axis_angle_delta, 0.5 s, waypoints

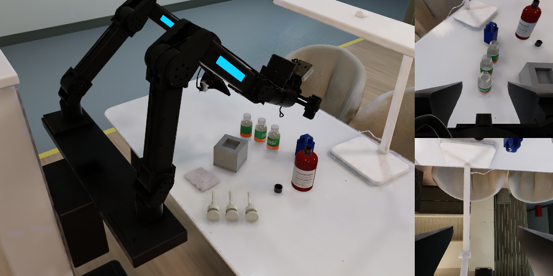R 503 -231 326, 88 5 -47, -7 100 -1, 82. L 548 144 193, 37 -67 -64, -88 -48 0, 66. Camera -269 -857 871, 47 67 -57, 82 -58 0

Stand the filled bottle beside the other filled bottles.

done
